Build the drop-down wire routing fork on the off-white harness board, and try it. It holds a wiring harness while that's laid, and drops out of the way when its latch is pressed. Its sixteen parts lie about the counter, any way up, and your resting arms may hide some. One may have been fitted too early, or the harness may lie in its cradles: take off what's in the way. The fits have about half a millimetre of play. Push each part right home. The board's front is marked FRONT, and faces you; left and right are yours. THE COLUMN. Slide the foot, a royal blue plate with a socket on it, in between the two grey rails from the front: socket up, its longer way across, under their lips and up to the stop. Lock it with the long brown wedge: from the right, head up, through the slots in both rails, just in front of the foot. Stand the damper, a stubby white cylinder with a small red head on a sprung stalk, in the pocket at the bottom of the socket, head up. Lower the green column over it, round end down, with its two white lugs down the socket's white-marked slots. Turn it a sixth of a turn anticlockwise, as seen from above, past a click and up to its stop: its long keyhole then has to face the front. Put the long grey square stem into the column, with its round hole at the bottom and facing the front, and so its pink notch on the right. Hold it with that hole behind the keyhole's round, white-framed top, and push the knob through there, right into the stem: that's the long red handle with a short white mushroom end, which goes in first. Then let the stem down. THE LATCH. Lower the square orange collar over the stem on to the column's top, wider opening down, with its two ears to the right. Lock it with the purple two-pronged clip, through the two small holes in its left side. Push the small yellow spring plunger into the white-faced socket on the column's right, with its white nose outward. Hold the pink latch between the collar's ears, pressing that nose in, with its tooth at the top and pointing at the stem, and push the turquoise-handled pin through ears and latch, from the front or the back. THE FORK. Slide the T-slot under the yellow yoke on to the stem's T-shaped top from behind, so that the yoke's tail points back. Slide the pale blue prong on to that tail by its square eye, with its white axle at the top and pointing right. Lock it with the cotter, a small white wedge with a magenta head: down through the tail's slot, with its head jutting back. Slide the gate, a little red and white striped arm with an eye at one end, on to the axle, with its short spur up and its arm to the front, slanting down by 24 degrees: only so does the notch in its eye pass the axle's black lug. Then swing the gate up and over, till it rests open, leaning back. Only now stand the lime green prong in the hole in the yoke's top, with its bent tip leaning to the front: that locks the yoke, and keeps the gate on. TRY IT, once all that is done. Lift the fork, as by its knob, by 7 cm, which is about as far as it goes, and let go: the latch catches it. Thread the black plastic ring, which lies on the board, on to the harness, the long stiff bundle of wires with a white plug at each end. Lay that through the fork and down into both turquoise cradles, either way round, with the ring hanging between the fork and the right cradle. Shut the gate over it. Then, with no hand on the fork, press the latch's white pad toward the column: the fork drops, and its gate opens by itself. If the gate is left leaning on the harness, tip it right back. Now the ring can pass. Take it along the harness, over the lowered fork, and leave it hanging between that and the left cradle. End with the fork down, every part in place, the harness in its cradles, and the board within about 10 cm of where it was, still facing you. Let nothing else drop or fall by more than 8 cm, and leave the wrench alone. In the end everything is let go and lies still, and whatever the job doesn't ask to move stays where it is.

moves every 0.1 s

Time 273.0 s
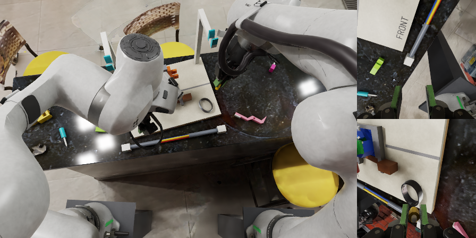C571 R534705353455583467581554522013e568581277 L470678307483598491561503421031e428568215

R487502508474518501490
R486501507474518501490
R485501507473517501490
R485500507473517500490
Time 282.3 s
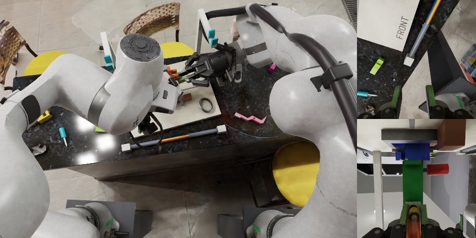C571 R499699356407525473528499404013e567595291 L470678307483598491561503421031e428568215

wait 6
R500500500
R499500500
hold
hold
R499500500
R498500500
hold
R498500500
hold
R498500500
hold
R498500500
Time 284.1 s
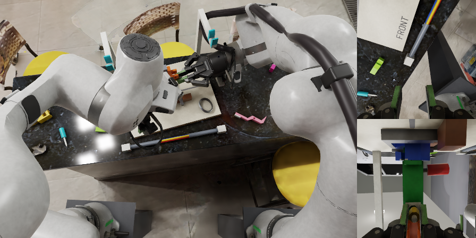C571 R498699355407525472528499404013e567595291 L470678307483598491561503421031e428568215

R498500500
hold
R498500500
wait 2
R498499500
R497499500
R496499500
R493499499
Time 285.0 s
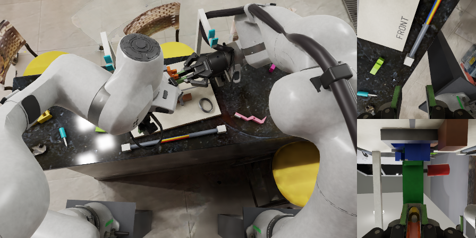C571 R497699355407525472529499404013e566595291 L470678307483598491561503421031e428568215

R491499498
R489499497
R490500497
R493500498
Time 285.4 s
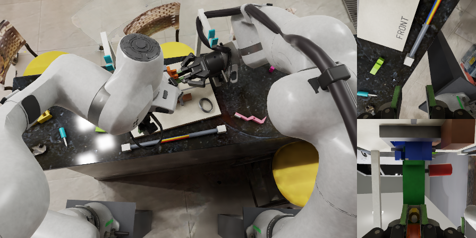C571 R495699355408526472529500404013e566595291 L470678307483598491561503421031e428568215

R497500499
R497500499
R497500499
R497500499
R497500498
R497500498
R497500498
R498500499
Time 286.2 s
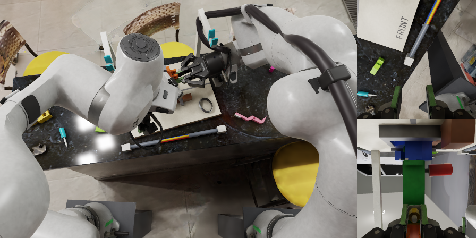C571 R495699355407525472528499404013e565595291 L470678307483598491561503421031e428568215

R498500499
R497500499
R497500499
R498500499
R498500499500499500514 L512503503497506496500
R498500499500499500508 L524507506494511491500
R498500499500499500508 L537511510492514489500
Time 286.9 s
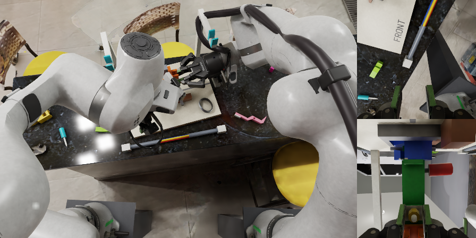C571 R494699354407525472529499404022e565595291 L472678307486598490556500417031e428567217

L546515514492514488500
R502500501 L551518517493514489500
L540515514494510492500
R510497502 L540516514495510492500
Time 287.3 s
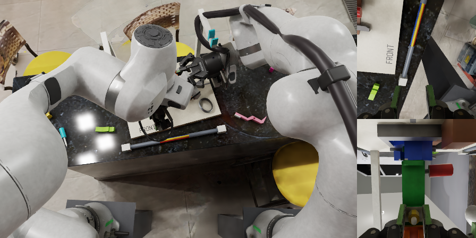C571 R494699354407525472529499404021e565595291 L483682310492599486546491412031e430566228

R518495505 L543516514496510492500
R525493507 L548517514497512491500
R524493505 L539514511497509493500
R529488504 L541516509498510494500
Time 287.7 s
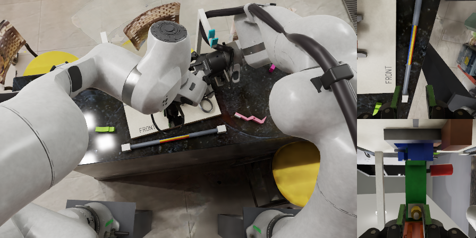C571 R498699356407526474527499404021e567595291 L494685313496599484537486408031e434566237

R532483503501497500500 L544517509498511494500
R536480503501496500500 L550520509499513493500
R530482502501497500500 L540516507499510495500
R535480500504495498500 L540519505499511495500
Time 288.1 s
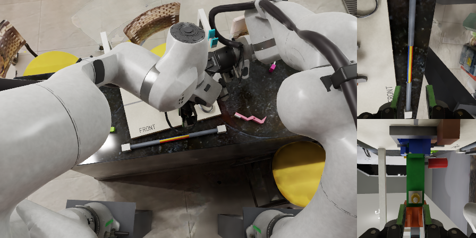C571 R505695358407527474527500404021e569593290 L505689315499599483527484405031e438567246

R540479497507492495500 L542520505500512496500
R547476495509490493500 L547523505501514496500
R538479495508492495500 L537519505501511497500
R540478494509491496500 L538521504502512498504
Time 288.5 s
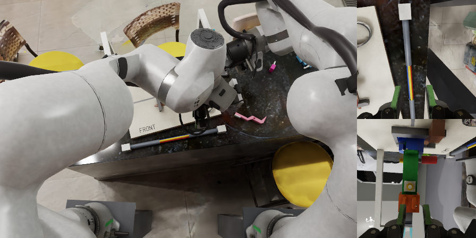C571 R515690358411535471533505406021e572590287 L515694315499599483517484403031e442569253

R542480491510490495500 L540522505503513498500
R548479490512488494500 L545524504504515499500
R539483492510491496500 L537519502503512499500
R540480492510490496500 L540519503503512499500
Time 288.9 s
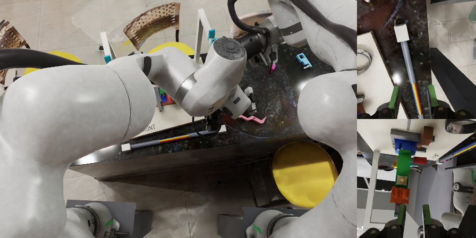C571 R525685358415543469540511409021e574586283 L525700315497599487504487401035e448572260

R542479491510489495500 L542519505504512500500
R547477490511488494500 L548519506505514501500
R538480492509490496500 L540516504503510500500
R540478493509490496500 L543515505503510501500
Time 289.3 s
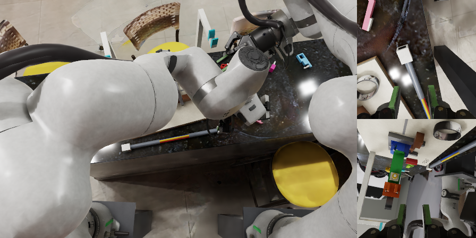C571 R535680357421551467547517413021e576582279 L536704316494599491491491401035e454577266

R543477493509489495500 L544515507504511502500
R548475493510488493500 L549514509505513504500
R538479494508490495500 L538511506503510503500
R539477494508490495500 L539510508503510504500
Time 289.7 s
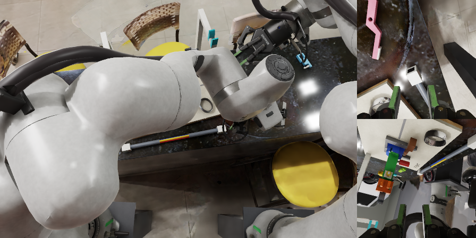C571 R545674357427559466554521419021e578579275 L547707317491600497479495402035e461583271

R542477493508489495500 L540508512503510505500
R548475493509487494500 L545507514504512507500
R540480494506490495500 L537506511503509505500
R541478495506490495500 L538509511503510506500
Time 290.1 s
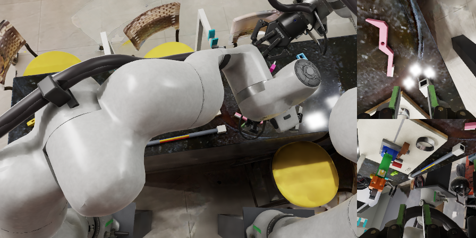C571 R554669356433566466561524425021e579577272 L558708320486599503469498405035e469590275

R543478496507489494500 L538510514504511506500
R549475496508487493500 L542510517504513507500
R539480496506489494500 L533509513503511506500
R541479497505489494500 L530516513502510505500
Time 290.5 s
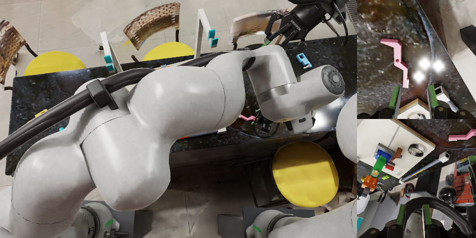C571 R564663357440573467569525432021e581576269 L568710323481598509460501409035e478598276

R541480497505489494500 L525521513501509505500
R542480498505489493500 L522523514501508504500
R540481498504490494500 L520522513501507504500
R531485496502492496500 L515515510500505503500
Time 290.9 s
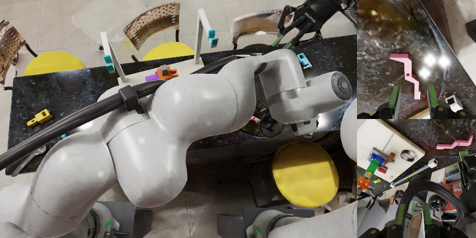C571 R572658358447578468574525438021e581575268 L573716325478597512454501411035e483607277

R528488495502491496500 L510508507500504502500
R526490495502491495500 L506503506500503501500
R525491495502491495500 L503499505
R523490495502491495500 L501499504
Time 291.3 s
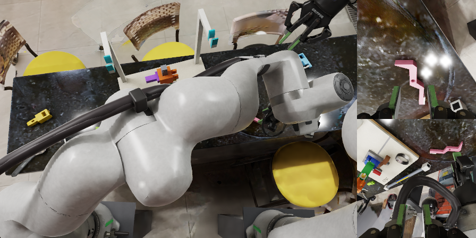C571 R577656359452582468578524442021e582575268 L575718326478597513453501412035e485610277

R522491494501492496500 L500499503
R521491494501492496500
R521491494501492496500
R521491494501492496500
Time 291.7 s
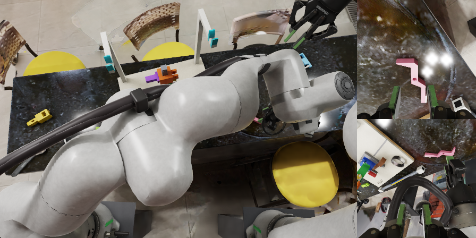C571 R580654360456584469581522446021e582575268 L575717327477597513452500412035e486610278

R518493494500493497500
R515494493499494498500
R513496493499495499500
R512497493498496499500
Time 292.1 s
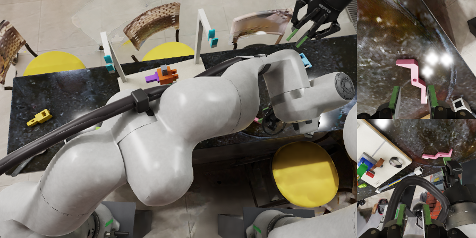C571 R581653360458585469583522448021e582575267 L575718327477597513451500413035e486611278

R512497493498496499500
R512497493498496499500
R511497495499497499500
R508499497
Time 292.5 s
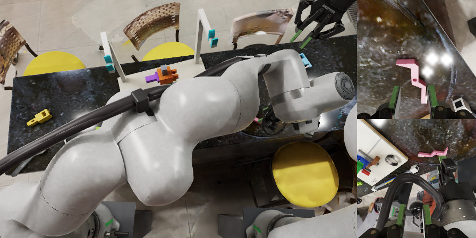C571 R583652358459585467584521450021e582575267 L575718327477597513451500413035e486611278

R504500499
hold
hold
hold
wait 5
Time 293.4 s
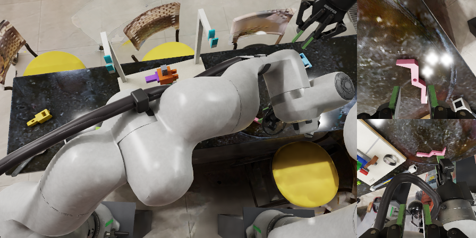C571 R584653358460585466584520450021e582575268 L575718327477597513451500413035e486611278

hold
L497509501
L496517502
L495520502
L496523501
L499522501500501498500
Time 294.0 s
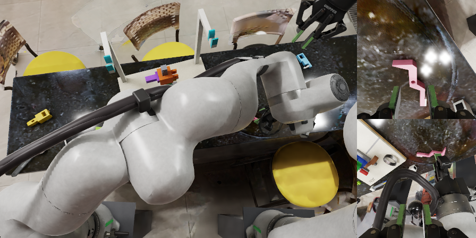C571 R584653358460585466584520450021e582575268 L573722328475596512452499413035e486612278

L501520501
L501517501
L501515501
L501514501
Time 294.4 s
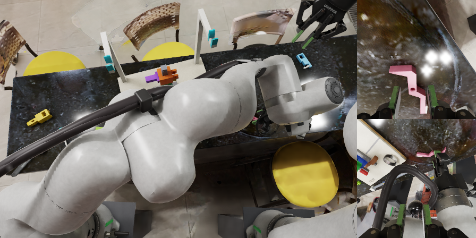C571 R584653358460585466584520450021e582575268 L572726328475596513451499413035e487613279

L502514502
L502514502
L502512501
L503510501
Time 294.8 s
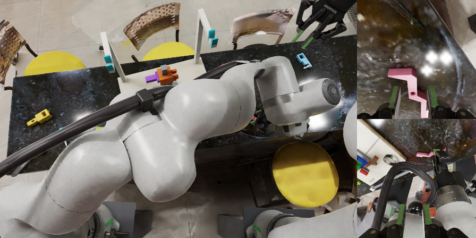C571 R584653358460585466584520450021e582575268 L572728328475596513451499413035e487614279

L503507500
L504506500
L504505500
L503505500
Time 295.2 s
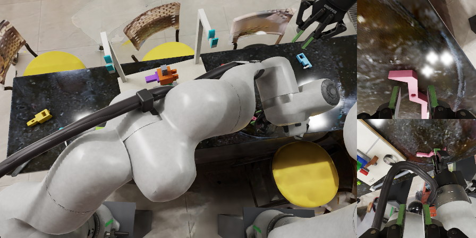C571 R584653358460585466584520450021e582575268 L572728328476596513450499413035e487614279

L502505500
L500504500
hold
hold
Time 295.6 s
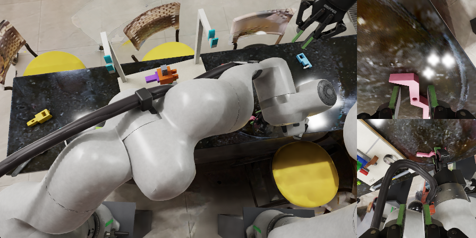C571 R584653358460585466585520451021e582575268 L572730329478597513450500413035e486614280

hold
L501499498
L501499498
L501499498
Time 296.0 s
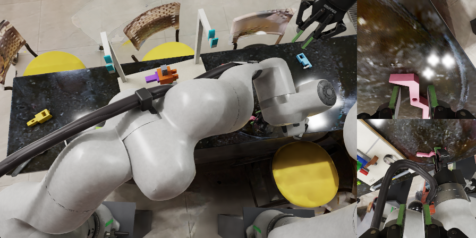C571 R584653358460585466585520451021e582575268 L572730328478597513451500413035e486614280

hold
hold
hold
hold
hold
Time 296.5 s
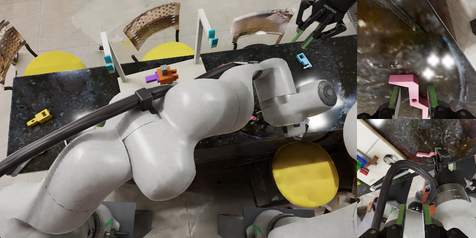C571 R584653358460585466585520451021e582575268 L573730328478597513451500413035e486614280

L499499501500500501465
L499499501500500501465
L499499500500500501468
L499499500500500501478
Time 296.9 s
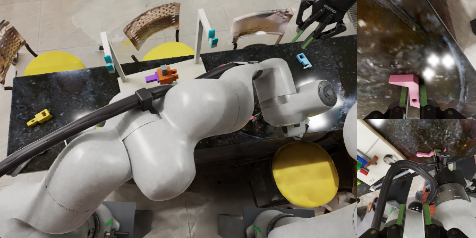C571 R584653358460585466585520451021e582575268 L573730328478597513451500413013e486614280

L499499500500500501487
L499499500500500501488
L499499500500500501488
L499499500500500500488
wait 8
L499484500
L498469500
L497468499
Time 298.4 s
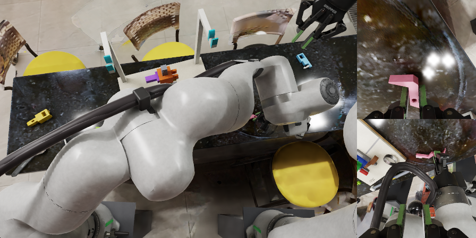C571 R584653358460585466584520451021e582575268 L573726329478597514451501413012e486612279

L493464498500493498490
L489465496501486496490
L484468494501480494490
L481470492501476492490
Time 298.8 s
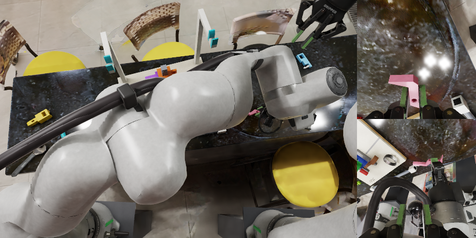C571 R584653358460585466584520451021e582575268 L571715330480597513463505407012e482605278

L479473492502475491490
L479476492502474490490
L479478493503474490490
L479479493503473489490
